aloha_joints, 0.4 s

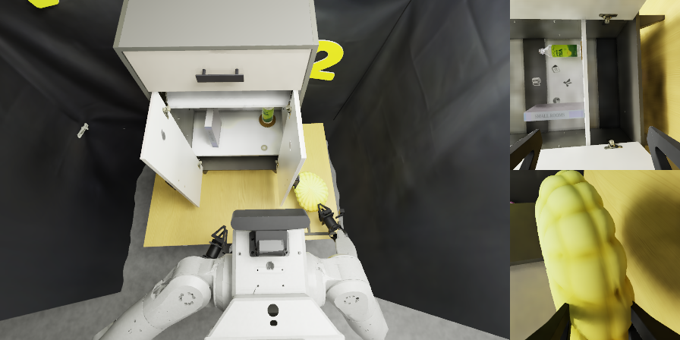R joints 35 -26 -1 87 -101 -21 23, 342 -337 159, 88 38 -30, -28 -11 -95, 41. L joints -53 50 -24 -116 -67 18 -37, 202 189 320, 90 -43 -10, -9 4 -100, 86. Camera 60 31 1607, 33 0 -94, -2 -100 -1
[-0.919, 0.867, -0.414, -2.031, -1.166, 0.306, -0.647, 0.95, 0.608, -0.451, -0.016, 1.513, -1.762, -0.365, 0.398, 0.45]

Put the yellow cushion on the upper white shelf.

[-0.919, 0.867, -0.414, -2.031, -1.166, 0.306, -0.647, 0.96, 0.732, -0.538, -0.039, 1.531, -1.722, -0.429, 0.525, 0.20]
